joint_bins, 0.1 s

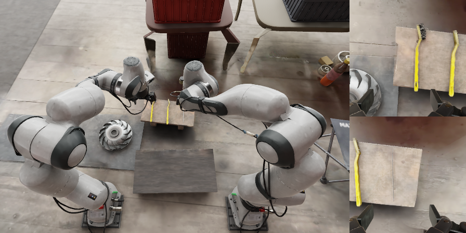R joints -4 8 38 -122 -6 128 38, 463 -82 212, 0 0 -100, 0 -100 0, 89. L joints -24 1 1 -128 0 129 -23, 483 184 217, 0 0 -100, 0 -100 0, 89. Camera -108 -17 1210, 46 2 -89, 2 -100 -1

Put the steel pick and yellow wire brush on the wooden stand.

128 125 128 127 130 127 126 254 128 126 128 127 128 127 128 255
